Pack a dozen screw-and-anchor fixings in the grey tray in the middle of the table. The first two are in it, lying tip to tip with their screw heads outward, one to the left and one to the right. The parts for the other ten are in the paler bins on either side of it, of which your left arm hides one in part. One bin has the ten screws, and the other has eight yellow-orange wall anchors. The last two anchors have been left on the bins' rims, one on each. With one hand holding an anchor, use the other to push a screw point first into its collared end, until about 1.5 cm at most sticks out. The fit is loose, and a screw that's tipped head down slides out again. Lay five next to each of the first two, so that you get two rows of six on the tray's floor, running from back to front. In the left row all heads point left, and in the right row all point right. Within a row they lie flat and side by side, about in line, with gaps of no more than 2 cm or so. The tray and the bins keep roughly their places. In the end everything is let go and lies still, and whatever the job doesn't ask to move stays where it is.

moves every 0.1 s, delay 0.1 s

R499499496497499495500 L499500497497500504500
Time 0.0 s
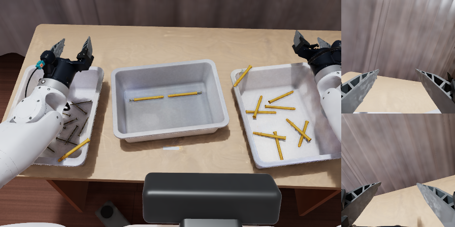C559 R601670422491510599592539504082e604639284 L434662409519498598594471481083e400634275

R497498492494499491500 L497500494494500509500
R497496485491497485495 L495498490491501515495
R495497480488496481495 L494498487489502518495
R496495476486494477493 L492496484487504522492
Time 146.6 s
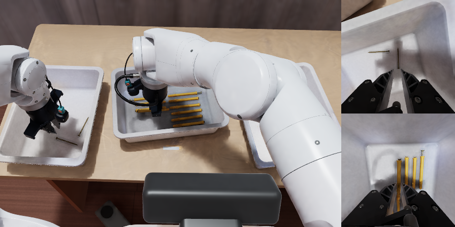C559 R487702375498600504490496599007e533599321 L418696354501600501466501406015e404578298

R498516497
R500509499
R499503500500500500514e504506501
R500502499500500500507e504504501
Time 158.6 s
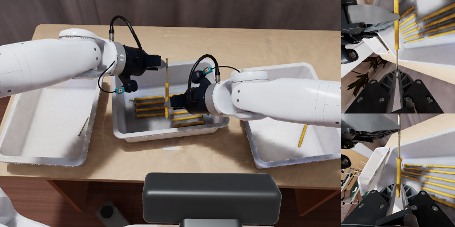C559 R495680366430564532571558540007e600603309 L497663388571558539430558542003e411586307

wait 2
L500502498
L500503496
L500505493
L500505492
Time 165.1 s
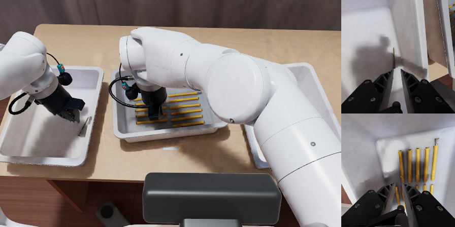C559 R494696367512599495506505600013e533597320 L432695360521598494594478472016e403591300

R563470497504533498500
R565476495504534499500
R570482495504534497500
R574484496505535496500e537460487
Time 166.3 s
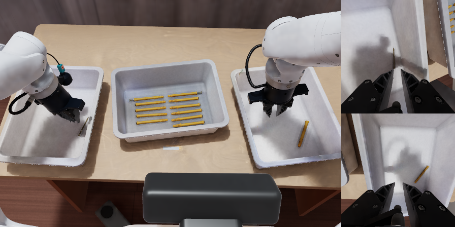C559 R571685359515599493599485504017e577564312 L432695360521598494594478472016e403591300

R556516493504530498500
R548519494503526498500e573540478
R528522493503522502500
R519521494502517502500
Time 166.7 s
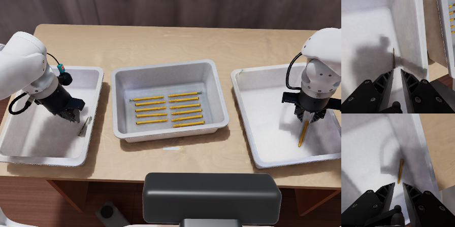C559 R593691357518598493592481465017e595572307 L432695360521598494594478472016e403591300

R507511496501508502500
R501504498500503502500
hold
hold
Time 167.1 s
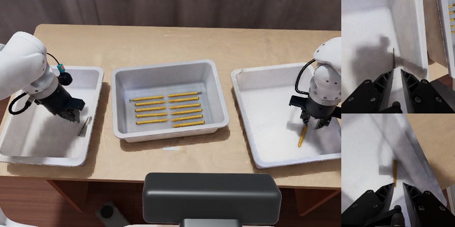C559 R597695356516598493588483455017e602578304 L432695360521598494594478472016e403591300

hold
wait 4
R500510500 L500510500
R499519500 L500519500
R500524499e506524502 L500525499
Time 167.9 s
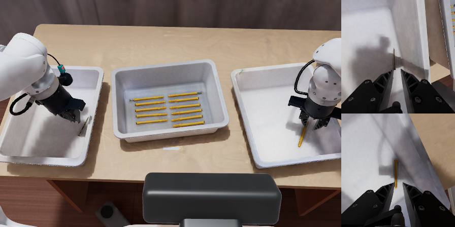C559 R596697356515599493588483455017e602580305 L432697360521598495593478472016e403592301

R499524500e508528500 L499525499e513503515
R499521498 L499520498e512499514
R501516497 L497513498
R501509500 L499507501
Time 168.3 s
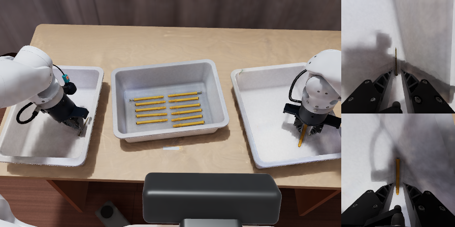C559 R596705355515599492588483455017e603588306 L432706360521598494593478472016e407594305

R500506501e508515495 L500507500
R500504502501500500483e510515493 L500505500500501500484
R500505498500501501483 L500504499500501500484e508495507
R501503498500500500494 L499502500500500500495e507494507
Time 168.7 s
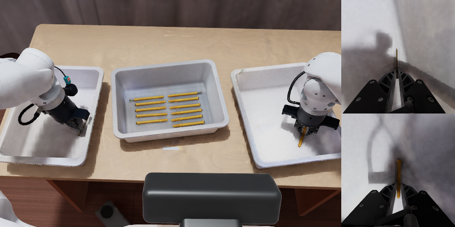C559 R596707356516599493588483455006e605592305 L432708360522597494593478472004e408594306

R501502498500500500495 L498502499
R501495498500500500495 L499494499
R501487498 L499487499
R501475500e513498486 L499475500
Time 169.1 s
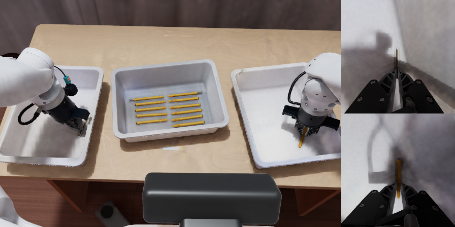C559 R596706355516599493588483455006e606591303 L432707360521598494593478472003e409592307

R500468503e516497483 L499469500
R499480503 L499480502e501483498
R500493502 L499493502e504491503
hold
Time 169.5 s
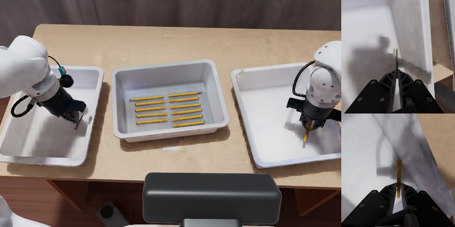C559 R596698356516599493588483455006e610590299 L432698360522598495593478472003e408586304

hold
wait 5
R492494500501498503495 L501493500502506499498
R484488501502496506495 L502486501504512497498
R471482503505493510495 L504475504508518495498
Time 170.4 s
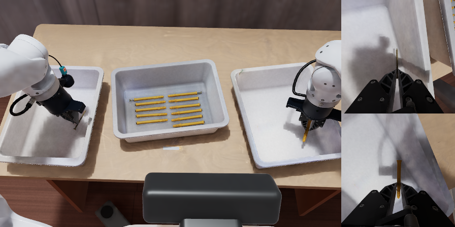C559 R594696355513599494589486457006e611590298 L432696360522597494591477465003e408584304

R462480504507491512495e513502483 L504468504511523494498
R451479504509489515495e514505482 L507461506514527493498e493476483
R444482502510488517495 L508457507516530494498e494476482
R442485500510488517495 L510456508517532495498
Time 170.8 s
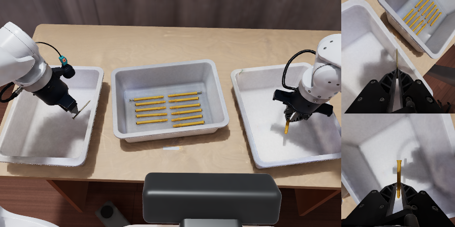C559 R576688358494600506595508470006e615590292 L435683361530595501569479431003e405577299

R441486501511488516495 L513456509518531494498
R440488501512488515495 L516458510519531495498
R439489501513488515495 L518459512520531496498
R440490500513488515495 L522461513521530497498
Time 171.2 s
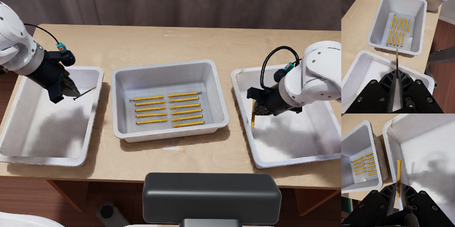C559 R551681360469593521594533491006e617591290 L441666365539592509527498404003e403571292

R440492500514488514495e497515505 L525462515521530497498
R438493500515489513495e494517510 L529465516522530498498
R436494498514489514495 L530468518523529499498e498501498
R437495497515489513495 L534472519524529499498e500502502
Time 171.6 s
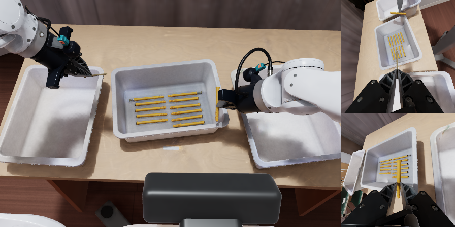C559 R527676363447578534585551516006e615596293 L451652371548586518483529406003e402568289

R438496498516490512495 L536476520524528499498
R445503498512492509495 L537484519524527501497
R453508501508494507495 L539487520525527502497
R467512504504497504495 L540494519525527502497
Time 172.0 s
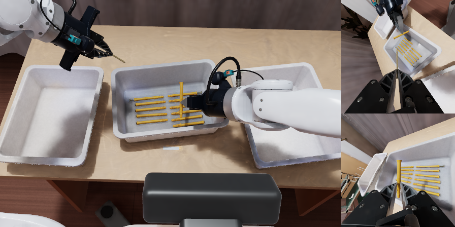C559 R504674364432560542573557537006e609602301 L465643379557578527449559437003e404568292

R477515505e483517514 L541499521526526502497
R488510503e491512507 L539508520526524504498
R495505500 L539513519526524504498
R499502499 L536522516527523504497
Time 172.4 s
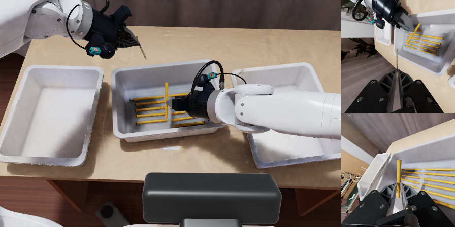C559 R496678366430558542571558539006e603606306 L481643388564569533430571489003e408572299

L531529515527521505497e508527520
L524533507522517505497
L519532504518514503497
L514527498509508501498
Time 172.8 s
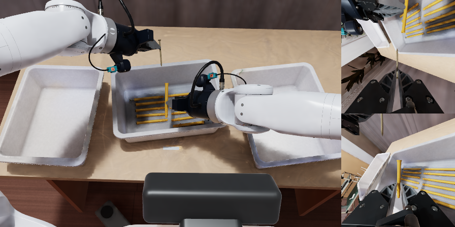C559 R496678366430558542572558539006e603606306 L493653394570560539429561535003e412580307

L510523494
L506513494
L502508494
L500504496
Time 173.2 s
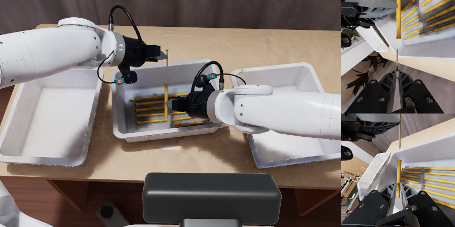C559 R496678366430558542571558539006e603607306 L497660392572558539430559541003e413584309

L499504496
L499502498
L499502499
hold
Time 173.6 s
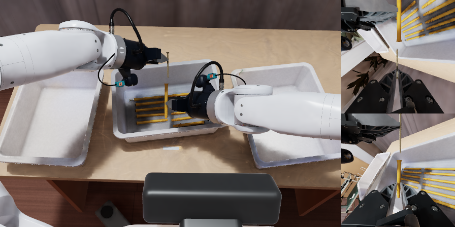C559 R496678366430558542571558539006e603607306 L497661391572558538430559541003e413584309

hold
L497503499499500501497
L495506498498501501497
L496506497
L498504497
L499503496
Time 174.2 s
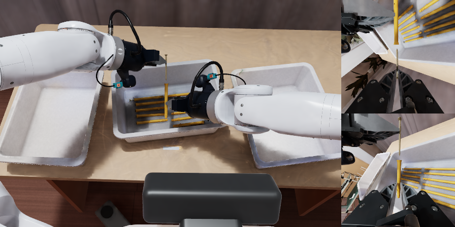C559 R496678366430558542571558539006e603607306 L496663390571559537430559541003e413584309

L499502497
L499502498
L499502498
L499503497
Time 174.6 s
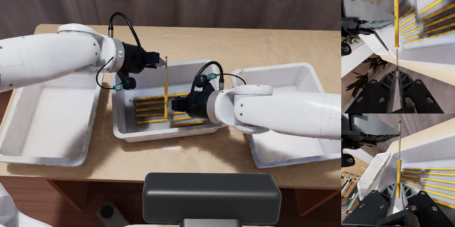C559 R496678366430558542571558539006e603607306 L496663389572559537430559541003e413584309

L499503497
L499503497
L499502497
L499502498
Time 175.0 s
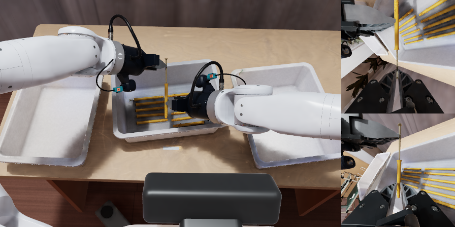C559 R496678366430558542571558539006e603607306 L496664388572559537430559541003e412584308

hold
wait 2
L499502498
L499504495
L500506492
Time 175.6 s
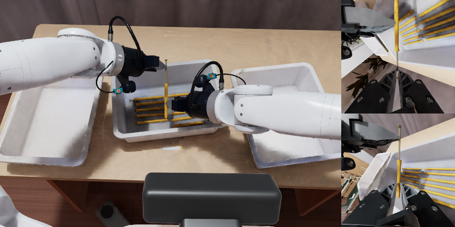C559 R496678366430558542571558539006e603607306 L496665387572559537430559541003e412584308

L500507490
L500508489
L500509488
L500508488
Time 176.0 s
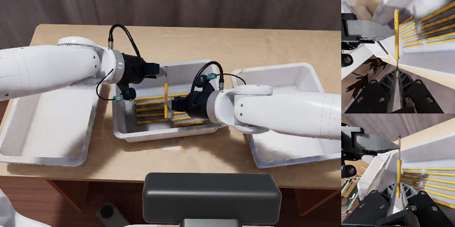C559 R496678366430558542571558539006e603607306 L496667384571559537430558541003e410585307

L499507489
L500506492
L500505494
L500503496500500500514
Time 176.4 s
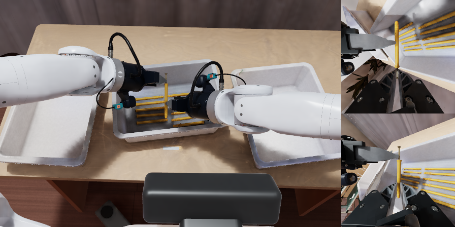C559 R496678366430558542571558539006e603607306 L496670380572559537430559541003e409586306

L499501498500500500514
L500501499500500500510
hold
hold
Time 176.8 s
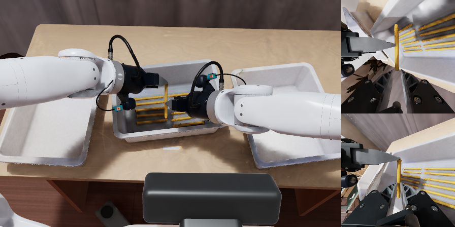C559 R496678366430558542571558539006e603607306 L496670379572559537430559541015e409586305

hold
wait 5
L493494497
L486488493
L472485491498499504500
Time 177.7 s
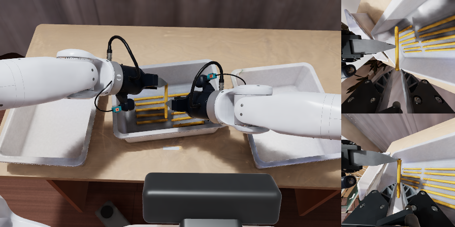C559 R496678366430558542571558539006e603607306 L494669378571560537430558541015e407585304

L464486489496499508500
R499495500502496494495 L452492491492499515505
R499489500504493489495 L443499491489500522505
R493478500506487483495 L440499494489500524506
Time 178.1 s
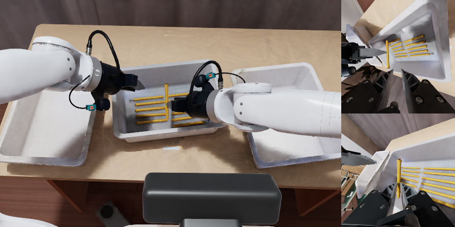C559 R497678366432562540573553542006e602604307 L477668372559575529420549536019e402580296

R489475499507482477495 L440500494488499524500
R481489501509477474495 L441501493488499525505
R478508501508474473495 L442501493488500525500
R482525498505471473495 L449501494489500521500
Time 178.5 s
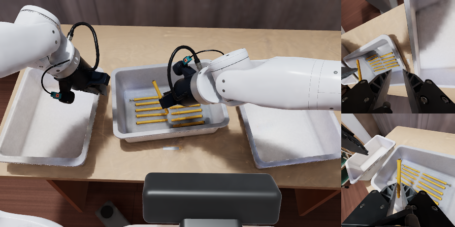C559 R493674365447580529571523566006e592594314 L452669368527595513407522529025e405572296

R486529499503469474495 L455501495491500518500
R491533499501469475495 L467501496493500514500
R492533500499468476495 L476500498495500511500e520484511
R495533500496468478495 L488500499498499505500e519483508
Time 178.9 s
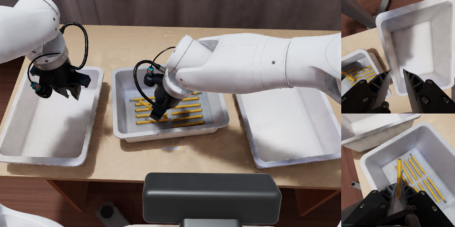C559 R489687364470595511538501592003e569590322 L435670365503600501404503528026e410567299

R495532501495468479500 L494498501
R496531501495472483500 L498498501
R495531499495476486500 Le513490504
R500500500500500500500 L500500500
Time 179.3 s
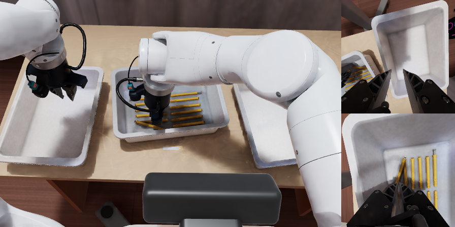C559 R489700364495600495496505600000e543593323 L433671365501600500404501527026e415564301

R500500500500500500500 L500500500500500500500
R508499504498495497500 L503501500
R499504502500497498500 L503501500
R498502498 L502501500
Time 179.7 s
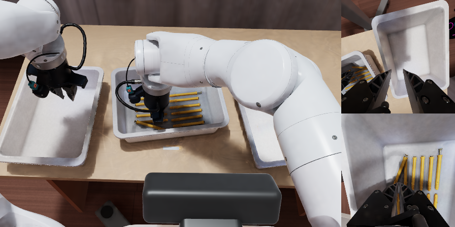C559 R489701365497600494492506600000e538596323 L433671365500600500404500527026e417562302

Le496503499
Le496503499
hold
hold
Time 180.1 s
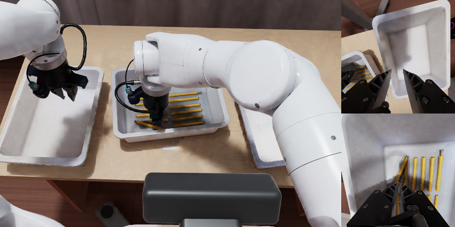C559 R489701365497600494492506599000e538596322 L434671365501600500404501527026e416562302

hold
hold
R498501498498508502516
R497502497496516505516
R498504498494519507512
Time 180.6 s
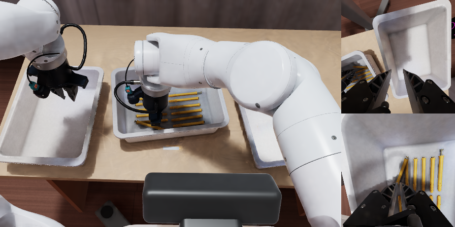C559 R488701364495600492499508600009e539597323 L434671365501600500404501527026e416562302

R499507498493520507500
R499509499495515504500
R500509499497509502500
R499509499498505502500
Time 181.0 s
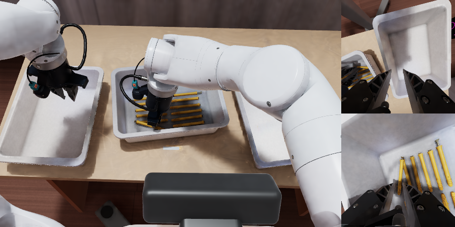C559 R487704363485598487521516597016e544601324 L434671365501600500404501527026e416563302

R501509500
R501507500
R500506500
R500503500500500500484
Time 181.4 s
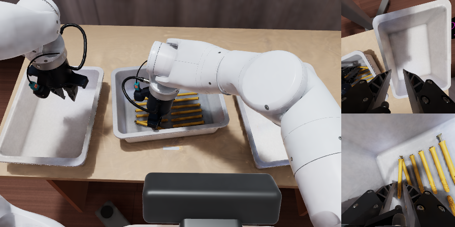C559 R487707363483598487524517596016e544604323 L434671365501600500404501527026e416563302

R500501500500500499484
R500500500500500499494
R500500500500500500494
R501500500500500500494
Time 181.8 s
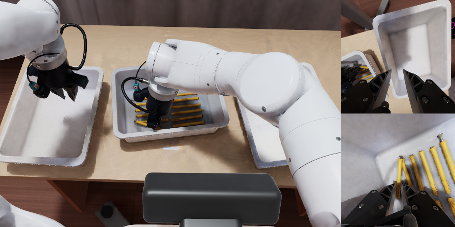C559 R487708363483598487524517596007e543605323 L434671365501600500404501527026e416563302

hold
hold
R500496501
R500492500
R500487501
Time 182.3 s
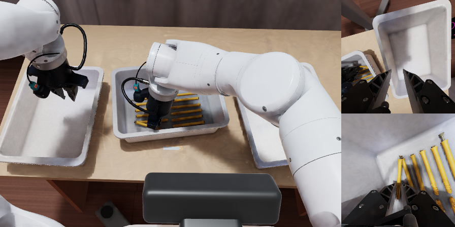C559 R487707363483598486524518596007e544604323 L434671365501600500404501527026e416563302

R500484502
R500489503
R500495502
hold
